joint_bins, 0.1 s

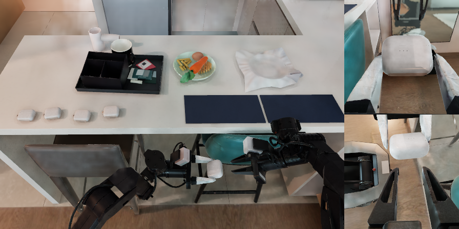R joints 3 116 -89 55 51 -77, 337 -185 77, 7 78 -62, 100 -9 -1, 30. L joints -39 150 -73 -85 -51 -11, 345 -118 36, -1 -100 7, -100 1 1, 60. Camera 1 2 749, 62 1 -79, 4 -100 1

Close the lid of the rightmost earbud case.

128 127 129 127 128 129 151 131 124 136 128 134 129 48
